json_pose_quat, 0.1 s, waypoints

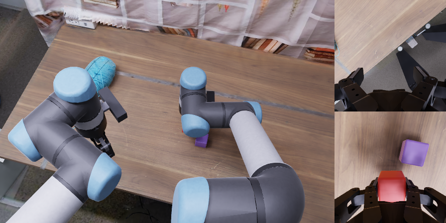R 572 42 59, -1 0 -100, -98 -21 1, 39. L 334 251 305, 0 1 -100, -65 -76 -1, 85. Camera 25 -17 1132, 47 12 -87, 24 -97 0
{"right": {"position": [0.572, 0.042, 0.059], "rotation": [0.005, 0.777, -0.630, -0.003], "gripper": 0.039}, "left": {"position": [0.334, 0.251, 0.305], "rotation": [0.004, -0.939, 0.345, 0.000], "gripper": 0.085}}

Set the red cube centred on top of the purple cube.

{"right": {"position": [0.574, 0.042, 0.081], "rotation": [0.002, 0.778, -0.628, 0.000], "gripper": 0.000}}
